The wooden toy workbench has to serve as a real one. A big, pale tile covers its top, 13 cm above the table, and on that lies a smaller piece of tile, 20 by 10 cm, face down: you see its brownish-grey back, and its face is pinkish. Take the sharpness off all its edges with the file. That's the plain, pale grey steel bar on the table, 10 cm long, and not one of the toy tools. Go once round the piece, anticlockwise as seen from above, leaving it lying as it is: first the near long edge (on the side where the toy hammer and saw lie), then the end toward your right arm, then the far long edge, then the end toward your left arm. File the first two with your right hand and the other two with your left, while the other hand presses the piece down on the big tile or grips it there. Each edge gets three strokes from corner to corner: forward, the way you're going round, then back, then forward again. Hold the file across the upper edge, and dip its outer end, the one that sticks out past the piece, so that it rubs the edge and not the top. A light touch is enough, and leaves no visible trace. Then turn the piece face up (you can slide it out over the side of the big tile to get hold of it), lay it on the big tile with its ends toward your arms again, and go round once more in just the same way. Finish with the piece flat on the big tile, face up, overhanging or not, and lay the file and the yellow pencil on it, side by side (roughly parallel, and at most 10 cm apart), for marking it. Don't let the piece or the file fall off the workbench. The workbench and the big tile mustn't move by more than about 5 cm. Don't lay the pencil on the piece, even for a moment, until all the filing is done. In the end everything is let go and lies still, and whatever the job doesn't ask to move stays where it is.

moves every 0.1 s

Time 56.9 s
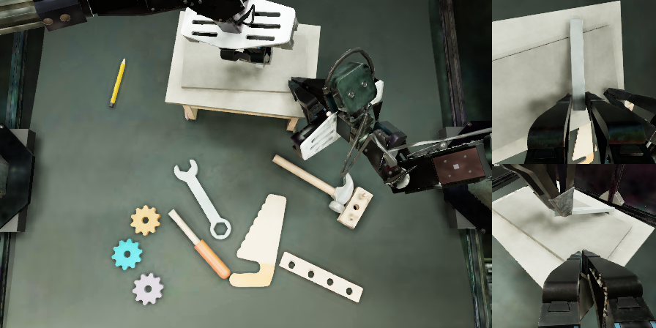C578 R513645313439535571576499565000 L507635317534594507592469477014

R500504497 L532504495500502502490
R500504497 L527504495
R500505497 L508504495
R500505497 L490503496500502502490
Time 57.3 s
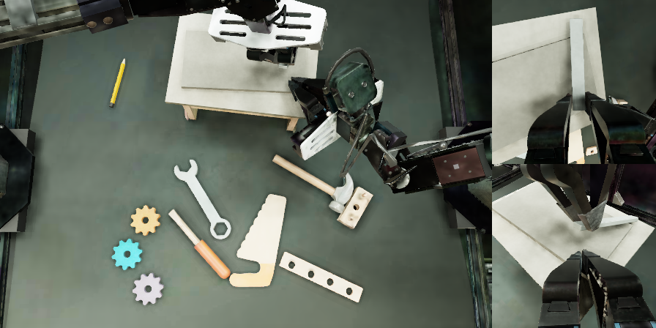C578 R513645313439535571576499565000 L514636316533594506592469476014

R500504497 L478503496500497506490
R500504497 L472502496500492509490
R500504497 L464502497501489511490
R500505497 L458501496501488512490
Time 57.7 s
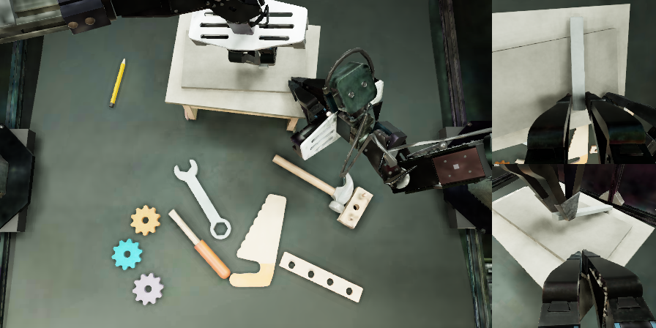C578 R513645313439535571576499565000 L505636316524597509597477488014

R500504497 L469501495501493509490
R500504497 L468500496501494508490
R500504497 L463501497501493509490
R500504497 L465502498501493509490
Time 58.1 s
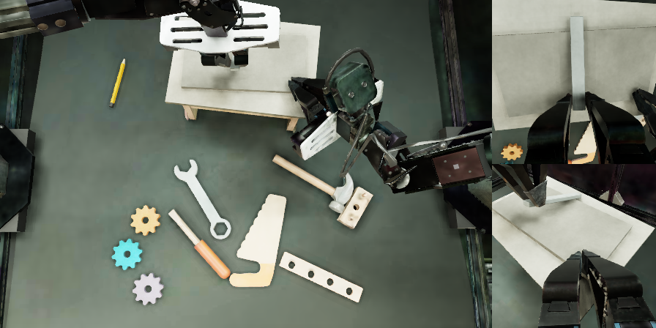C578 R513645313439535571576499565000 L494636316514599510599486498014

R500504497 L463502499501492509490
R500504497 L458503501500489511490
R500504497 L469502501500493508490
R500504497 L473502502500492509490
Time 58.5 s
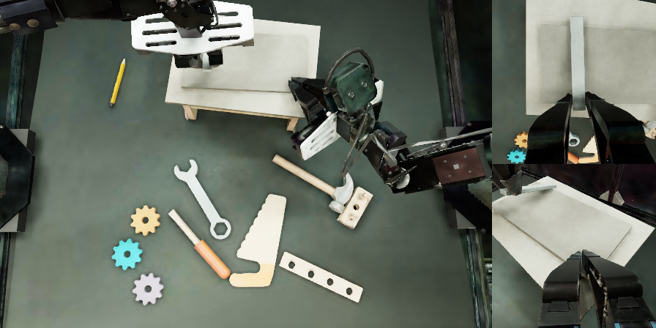C578 R513645313439535571576499565000 L485635315504599510599495509014

R500504497 L473504503501489511490
R500504497 L474504503501487513490
R500504497 L478504504500487513490
R500504497 L491489506500484507490
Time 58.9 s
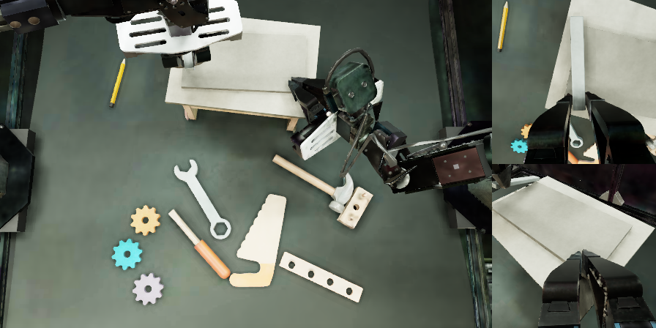C578 R513645313439535571576499565000 L478635316491599509596506526014

R500504497 L501476507500481500490
R500504497 L507478508501480496490
R500504497 L508487508500479496490
R500505497 L509495507500479496490
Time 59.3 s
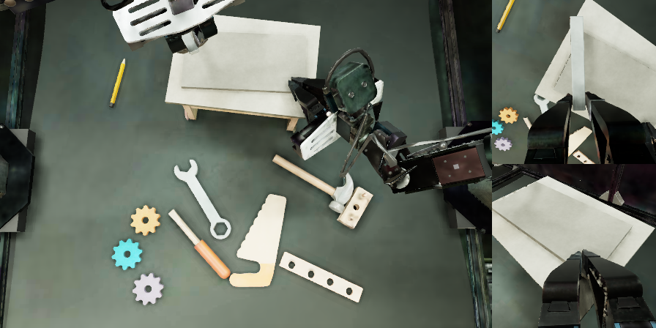C578 R513645313439535571576499565000 L481627319495600508587501550014

R500504497 L509499507500479495490
R500504497 L509502507501480495490
R500504497 L510503507501480495490
R500504497 L510504507500479495490
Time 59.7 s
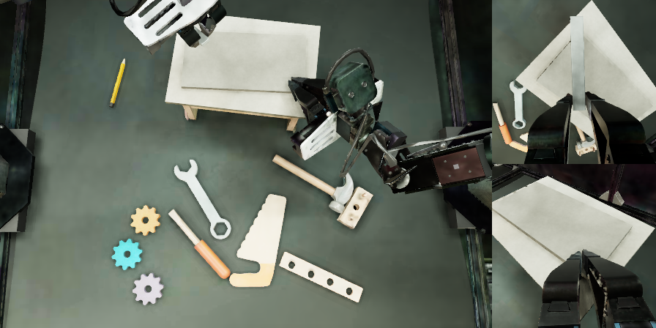C578 R513645313439535571576499565000 L484625322501600508570494572014

R500504497 L510504508500479495490
R500504497 L510505508500479495490
R500504497 L510507508501481496490
R500504497 L506507505501488498490
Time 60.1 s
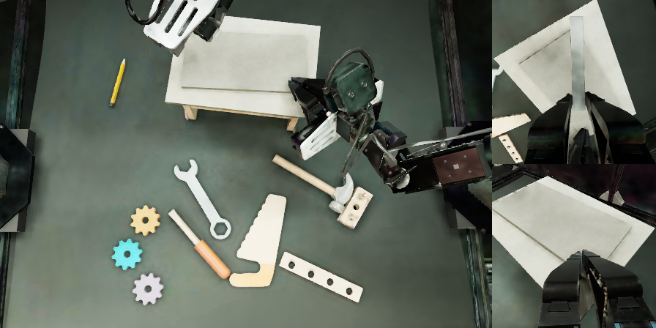C578 R513645313439535571576499565000 L488625325506599509548489587014

R500505497 L504508504501492499490
R500504497 L503510504500492499490
R500504497 L502513504500491500490
R500504497 L502514503500492500490
